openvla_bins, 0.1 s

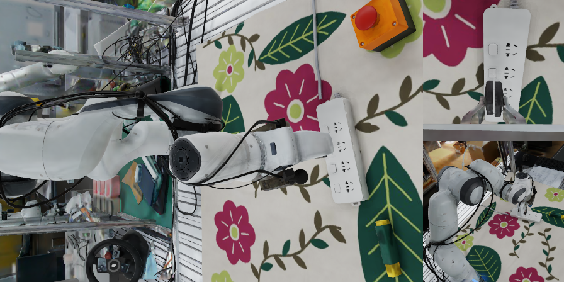R 226 26 750, 83 -1 56, 54 -25 -80, 0. Camera 673, -83 0 -56

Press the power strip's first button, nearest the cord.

128 124 129 128 128 128 0
